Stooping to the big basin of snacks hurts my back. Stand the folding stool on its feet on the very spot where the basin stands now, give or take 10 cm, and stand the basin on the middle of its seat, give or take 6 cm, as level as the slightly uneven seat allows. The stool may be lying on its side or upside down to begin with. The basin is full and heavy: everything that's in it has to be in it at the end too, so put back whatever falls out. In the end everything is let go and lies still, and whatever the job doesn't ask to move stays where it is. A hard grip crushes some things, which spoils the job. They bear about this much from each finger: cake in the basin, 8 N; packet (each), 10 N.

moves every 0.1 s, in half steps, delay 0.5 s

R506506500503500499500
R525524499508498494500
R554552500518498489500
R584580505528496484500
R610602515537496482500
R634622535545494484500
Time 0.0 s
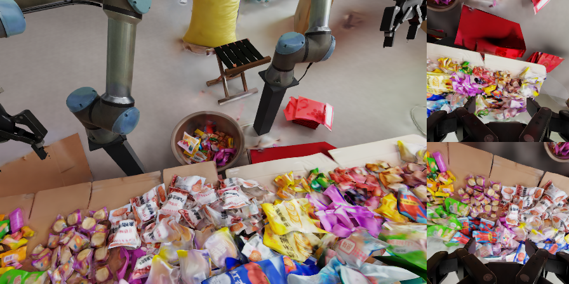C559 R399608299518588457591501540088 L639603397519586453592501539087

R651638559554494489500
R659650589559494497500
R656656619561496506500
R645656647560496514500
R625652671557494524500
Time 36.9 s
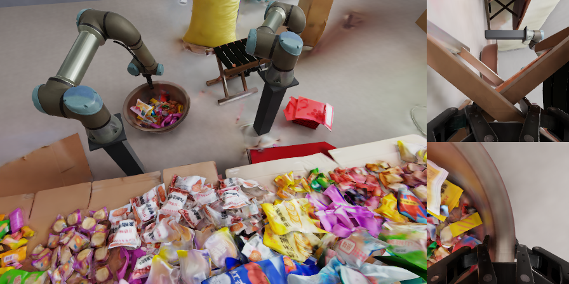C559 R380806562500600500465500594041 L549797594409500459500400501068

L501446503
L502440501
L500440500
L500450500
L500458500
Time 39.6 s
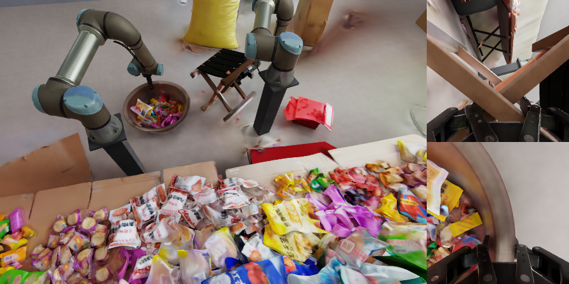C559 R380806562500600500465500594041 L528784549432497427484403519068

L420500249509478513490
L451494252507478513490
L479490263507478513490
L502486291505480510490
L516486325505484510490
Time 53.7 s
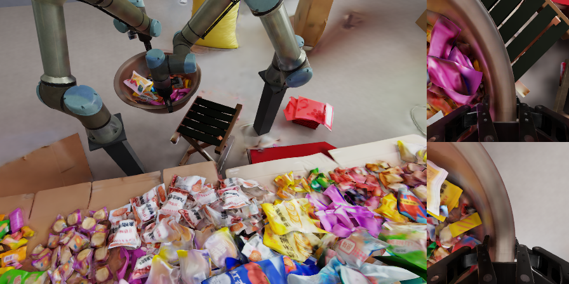C559 R405718536500600500465500594042 L443719433501600500535499406042

R520488481 L519486481
R526490477 L522486477
R525490479 L521486479
R525490479 L521488479
R525488479 L521488479
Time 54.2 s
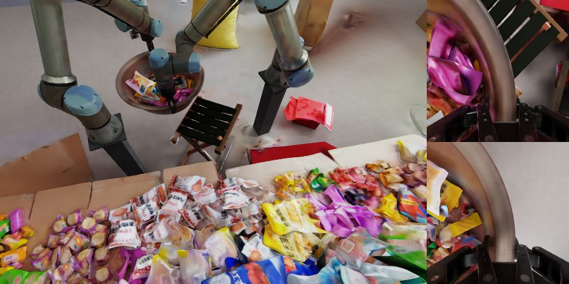C559 R409715531500600500465500594042 L448716429501600500535500406042

R525490479 L523488480
R518492483 L515490484
R520494483 L517492484
R520496481 L518494483
R527498479 L523494480
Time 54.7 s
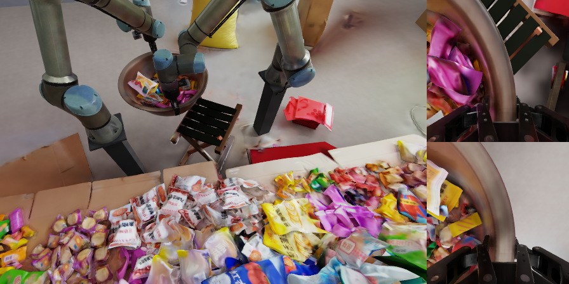C559 R415713527500600500465500594042 L453714425501600500535500406042

R525498479 L523494480
R527498479 L523494480
R525496479 L524494478
R527498479 L523496480
R520498483 L517496484
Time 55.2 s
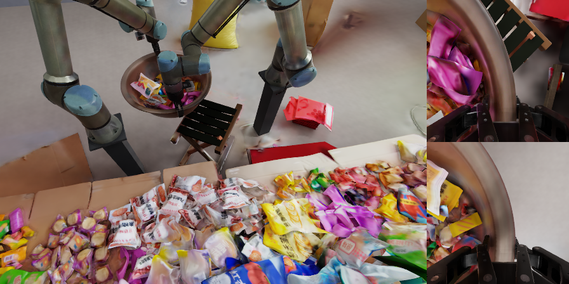C559 R419711523500600500465500594042 L458712421501600500535500406042

R522498484 L517496484
R522498482 L518496483
R527498479 L525496480
R527498481 L525496480
R527498479 L525496480
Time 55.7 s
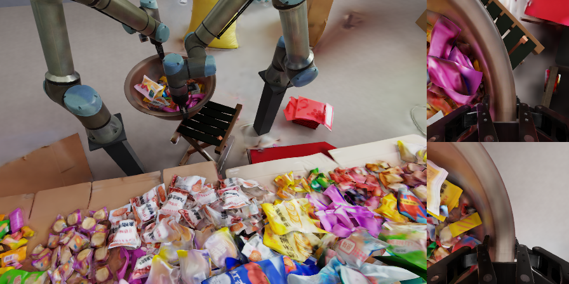C559 R425711518500600500465500594042 L464712416501600500535500406042

R527500479 L523498480
R527500479 L523498480
R521500486 L517498484
R522498484 L519496485
R524498484 L519496485
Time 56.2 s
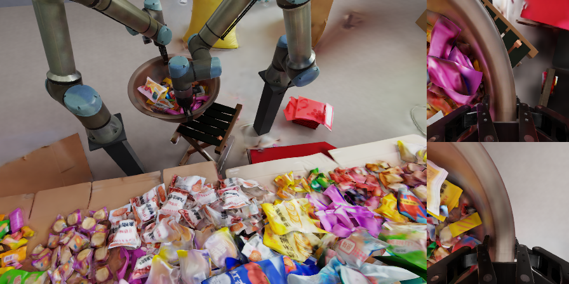C559 R431711514500600500465500594042 L469712412501600500535500406042

R529498480 L525496480
R527500481 L524496482
R527500479 L525496480
R527500481 L524496482
R529500480 L525498480
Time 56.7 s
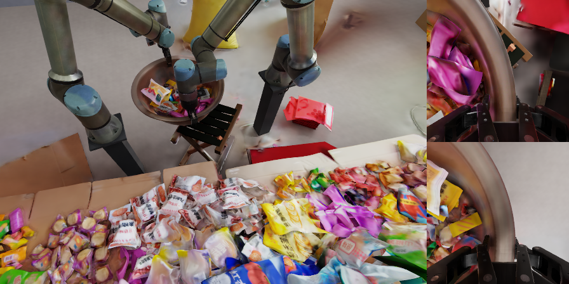C559 R436711511500600500465500594042 L474712408501600500535500406042

R521498486 L519498487
R522500484 L519496485
R524500484 L519496485
R531502482 L526496483
R529502482498500499490 L524496482
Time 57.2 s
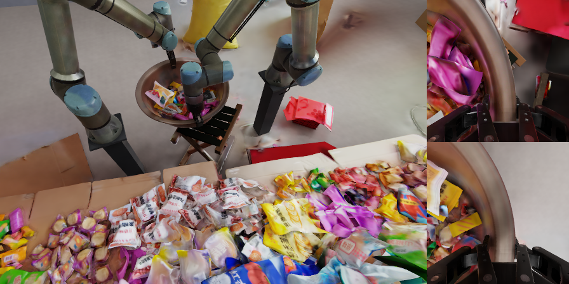C559 R442711507500600500465500594042 L481712404501600500535500406042

R529502482 L526494483
R529502482 L524494482
R531502482 L526494483
R523504486 L519496487
R523504486498500499490 L519494487498500499490
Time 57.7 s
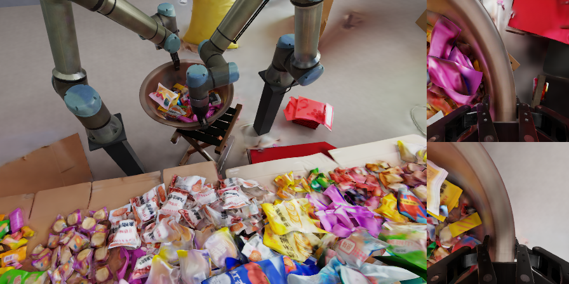C559 R447711503500600500465500594042 L486712401501600500535500406042

R525506487497500497490 L521494488
R531506482 L528494484496500499490
R533506483 L528494484
R530504484498500499490 L526494485496500499490
R532506485497500497490 L526492485
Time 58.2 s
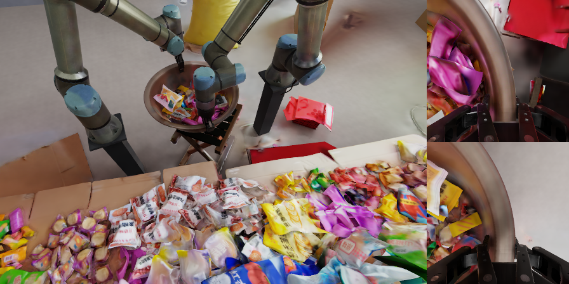C559 R453711500500600500465500594042 L492711397501600500535499406041

R530506484 L528494485499500497490
R525504487 L521494488
R523508488 L518502491
R523514488 L518508491
R526520485 L523512488498500499490
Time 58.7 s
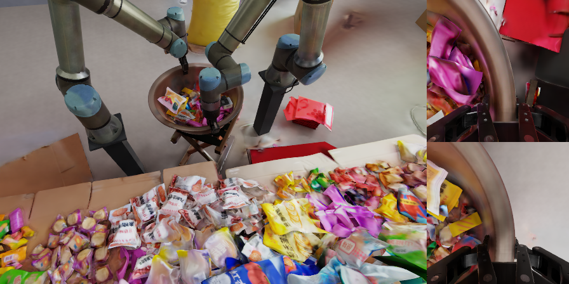C559 R459712496502600498465502594041 L498710394502600498535497406041

R525520487498502499490 L523514488
R528520485 L523514488
R520514489 L518510491
R516518490 L513514493
R513524493 L510522495
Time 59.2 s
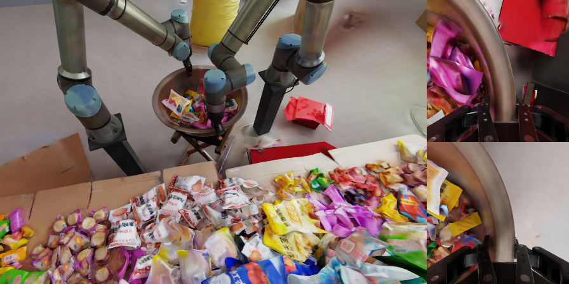C559 R465714494503600497465504594041 L503710391504600497535496406041

R513524493 L510524495
R508520494 L505518497
R505516497 L503514499
R503516497 L502516501
R501516496 L500514500
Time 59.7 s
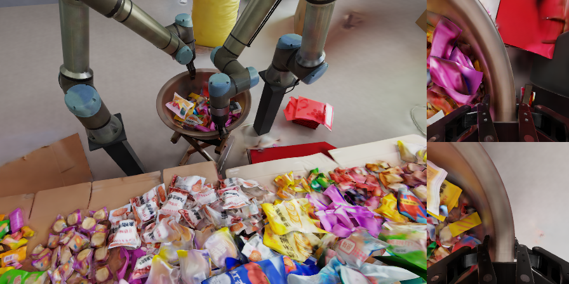C559 R469718491503600497466504594041 L507713389504600497535496406041

R501510496498500499525 L500508500498500499525
R501506496498500499525 L500504500500500500525
R501502498498500499525 L498500499500500500525
R500502500500500500520 L499500502500500500519
R498502499500500500508 L500500500500500500505
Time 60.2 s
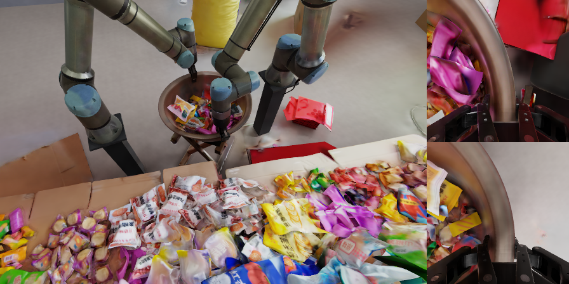C559 R470722491503600497466504594041 L509718388504600497535496406041

hold
R496504499
hold
hold
hold
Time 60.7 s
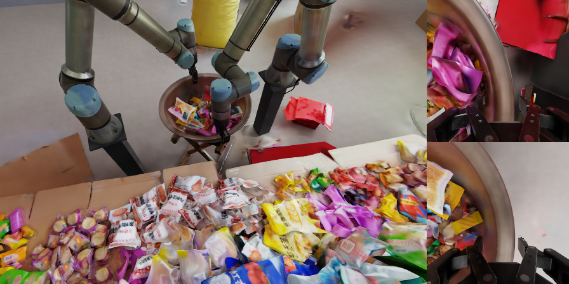C559 R471723491504600496466505594066 L509718388504600496535495406066

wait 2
R500488500 L500488500
R500476500 L500476500
R499448502 L497450501
R501430504 L497434503
R500410506501500498522 L495416503500500500522
R500406506501500498522 L494410505500500500522
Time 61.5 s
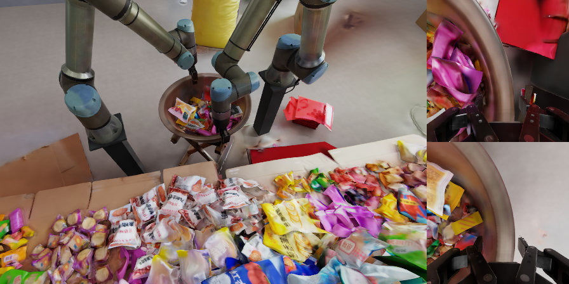C559 R471723491504600496466505594066 L509718388504600497535495406065

R499410504501500498521 L494414505500500500521
R499420504500500500509 L494424505500502500508
R501452503 L497456503
R503478503 L497480501
hold
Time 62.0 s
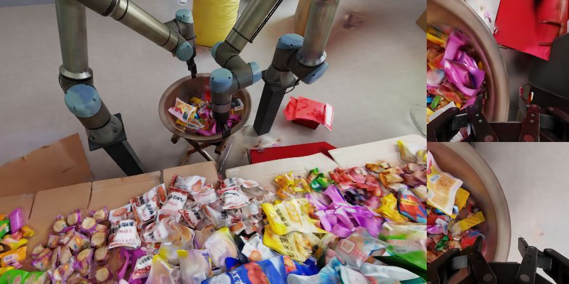C559 R470710491503600496466505594072 L508705389504600497535496406072

hold
hold
hold
hold
hold
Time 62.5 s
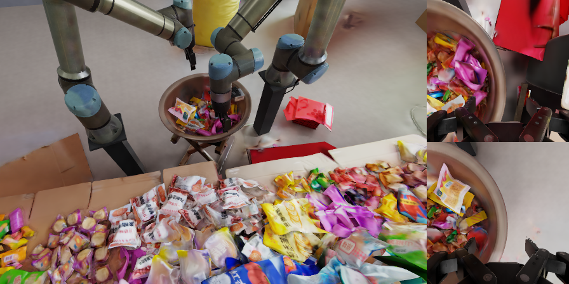C559 R470698491503600496466505594088 L508693389504600497535496406087

hold
hold
hold
hold
hold
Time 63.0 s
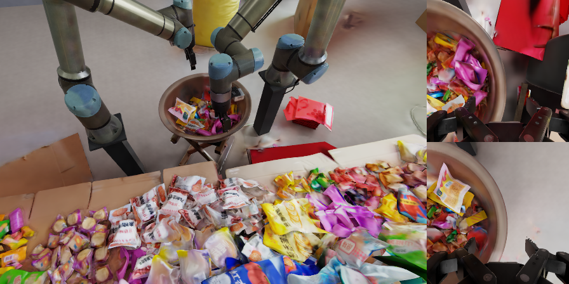C559 R470698491503600496466505594088 L508693389504600497534496406087

hold
hold
hold
hold
hold
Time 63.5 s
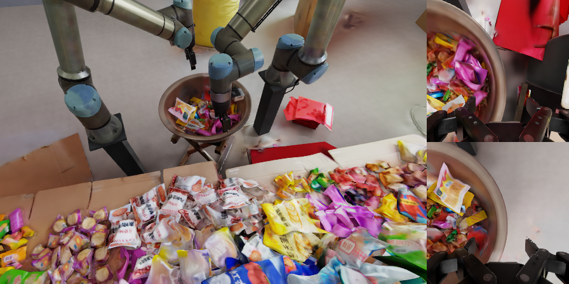C559 R470698491503600496466505594088 L508693389504600497534496406087

done
